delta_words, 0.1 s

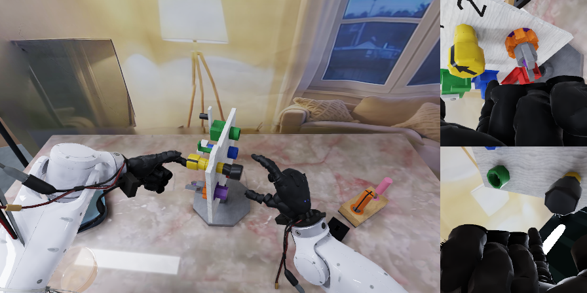R 85 453 357, -96 -2 27, -21 68 -71, 60, tips -33 -114 184, -29 -190 189, -18 -134 104, -4 -136 98, 14 -135 95. L -93 459 387, 95 -24 20, 13 89 45, 58, tips -11 115 200, -4 190 189, 1 131 108, 14 131 99, 30 132 94. Camera 720, 0 71 71, 100 0 0

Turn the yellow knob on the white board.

R right 0 tipaway 0 open 1t501500500i501501500l500500500 L right 11 up 1 away 1 tipaway 2 open 2t500500500i500500500
